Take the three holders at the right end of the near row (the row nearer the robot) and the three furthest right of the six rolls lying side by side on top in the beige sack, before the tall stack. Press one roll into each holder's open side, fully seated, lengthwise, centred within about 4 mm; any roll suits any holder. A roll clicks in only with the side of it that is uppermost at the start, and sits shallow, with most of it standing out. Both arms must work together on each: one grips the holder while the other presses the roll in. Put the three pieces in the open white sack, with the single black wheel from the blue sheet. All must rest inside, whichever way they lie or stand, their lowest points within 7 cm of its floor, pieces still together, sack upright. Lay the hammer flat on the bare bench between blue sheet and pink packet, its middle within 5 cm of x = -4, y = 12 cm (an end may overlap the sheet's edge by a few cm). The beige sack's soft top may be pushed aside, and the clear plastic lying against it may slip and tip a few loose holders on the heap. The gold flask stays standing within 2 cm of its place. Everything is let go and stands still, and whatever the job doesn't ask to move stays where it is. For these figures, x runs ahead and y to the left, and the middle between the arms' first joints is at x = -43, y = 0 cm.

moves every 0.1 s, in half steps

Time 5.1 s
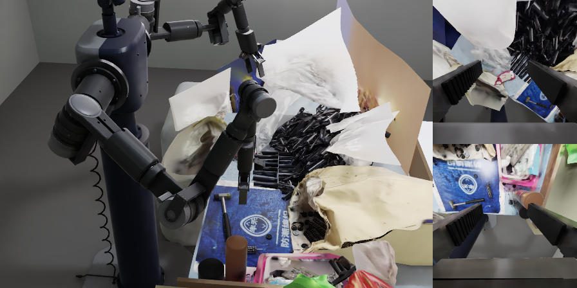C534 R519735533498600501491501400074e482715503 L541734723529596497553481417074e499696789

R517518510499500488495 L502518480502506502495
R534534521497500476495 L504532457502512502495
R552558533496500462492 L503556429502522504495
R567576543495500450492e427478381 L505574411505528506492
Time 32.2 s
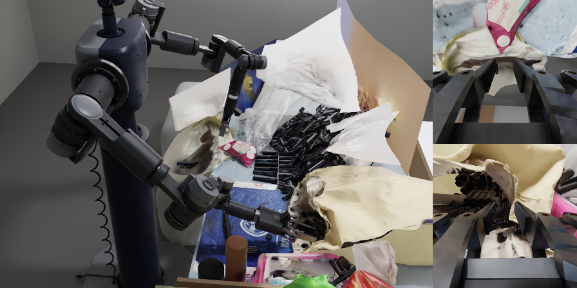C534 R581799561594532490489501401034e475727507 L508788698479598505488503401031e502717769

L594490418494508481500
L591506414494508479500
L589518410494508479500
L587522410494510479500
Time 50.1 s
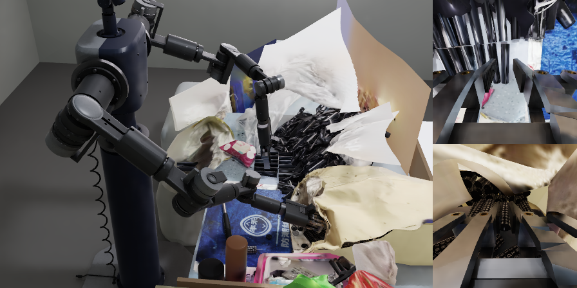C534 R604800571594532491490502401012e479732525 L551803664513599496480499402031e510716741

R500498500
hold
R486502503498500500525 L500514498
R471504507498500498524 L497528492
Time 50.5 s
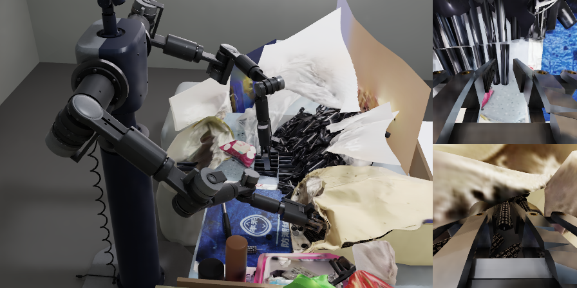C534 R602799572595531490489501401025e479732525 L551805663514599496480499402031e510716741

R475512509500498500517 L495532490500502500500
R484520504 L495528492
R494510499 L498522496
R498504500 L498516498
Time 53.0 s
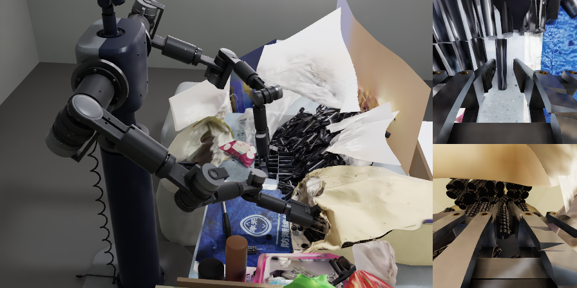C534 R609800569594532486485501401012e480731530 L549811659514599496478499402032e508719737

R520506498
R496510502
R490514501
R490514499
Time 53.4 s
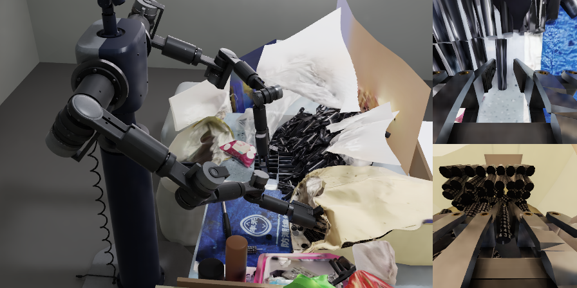C534 R610801569594531486485501401012e480731532 L549811659514599496478499402032e508719737

R490514499
R490512499
R486508499
R484508502
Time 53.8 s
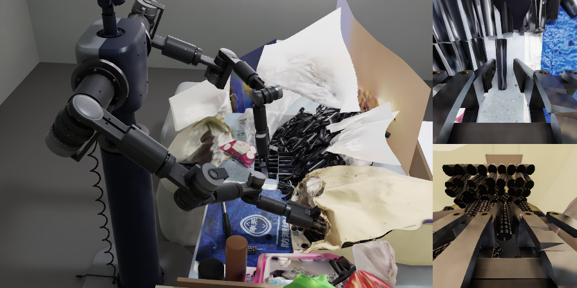C534 R608802570594530486485501401012e479733532 L549811659514599496478499402032e508719737

R484506504
R484504502
R488496501
R492490501
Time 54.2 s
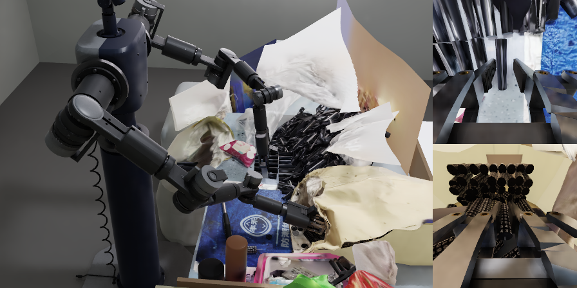C534 R605802571594531486485501401012e479733530 L549811659514599496478499402032e508719737

R492484499
R494480501
R498488500
R500494500
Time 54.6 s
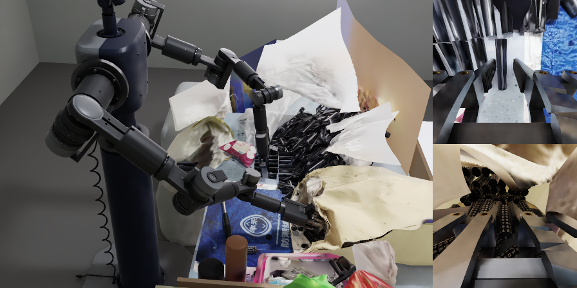C534 R604800571594531487486501401012e479732528 L549811659514599496478499402032e508719737

hold
hold
hold
R486502503500502500525
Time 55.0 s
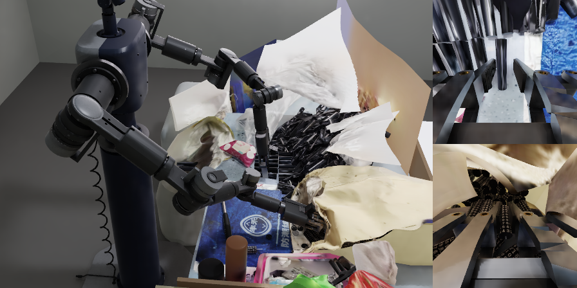C534 R604800571594531487486501401012e479732528 L549811659514599496478499402032e508719737

R471504509500500500525
R477512510500498500518
R486518503
R492512503
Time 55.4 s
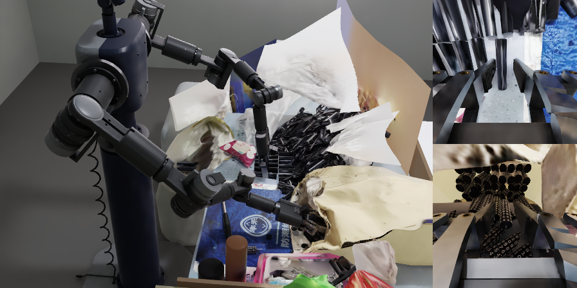C534 R600802572594531486485501401035e478734527 L549811659514599496478499402032e508719737

R498504502
R500502500
hold
hold
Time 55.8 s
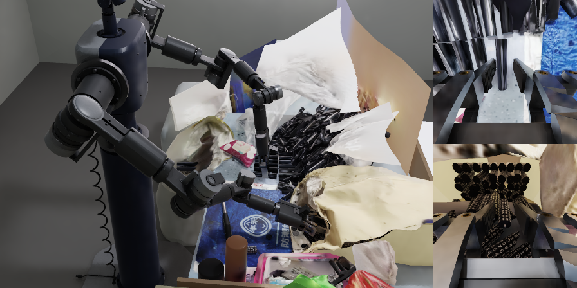C534 R600802571594531486485501401035e477734527 L549811659514599496478499402032e508719737

hold
R492510501500498500500 L502500504
R484520502500494500500 L505498508
R490528499 L503504506
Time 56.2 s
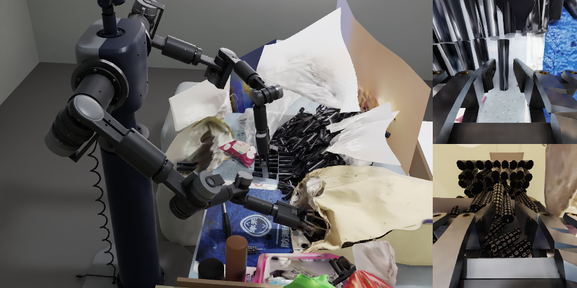C534 R598803573594531488487501401035e477735526 L550811660514599496479499402032e508719737

R496532496 L500512502
R498520500 L500516500
R500506502 L500514500
R500500500500500500500 L500500500
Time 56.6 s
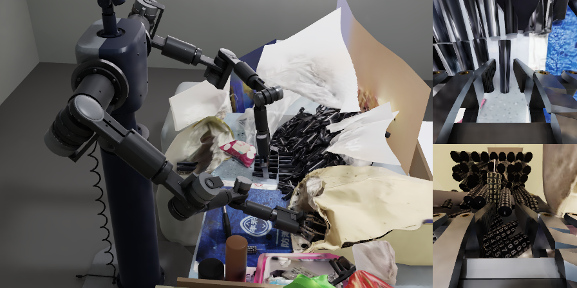C534 R597807572594531489488502401036e476736526 L550813661514599496479499402032e508720737

R500500500 L500500500
R509500505
hold
R511498511
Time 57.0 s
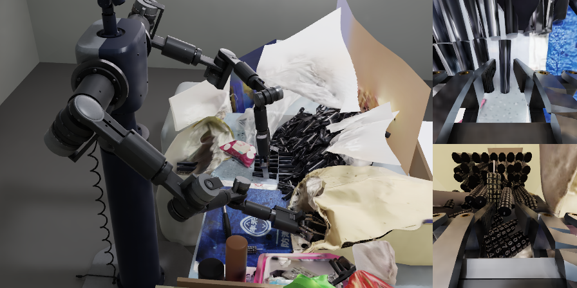C534 R597808570594531489488502401036e475736525 L550813661514599496479499402032e508720737

R511496513
R503498506
R511498513e504500516
R503498508
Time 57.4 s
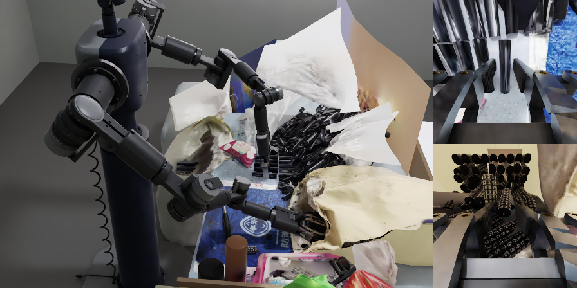C534 R597807570595531488487502401036e475736525 L550813661514599496479499402032e508720737

R512500517e504500518
R503500508
hold
hold
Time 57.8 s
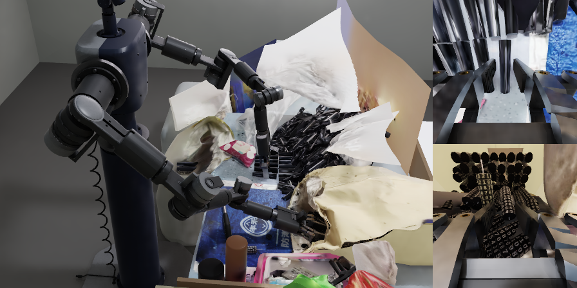C534 R598807571594531489488501401036e476736527 L550813661514599496479499402032e508720737

hold
R502500500500500500495 L500500500500500500495
R500500498500500500495 L500500500500500500495
R500500496500500500495 L500500500500500500495
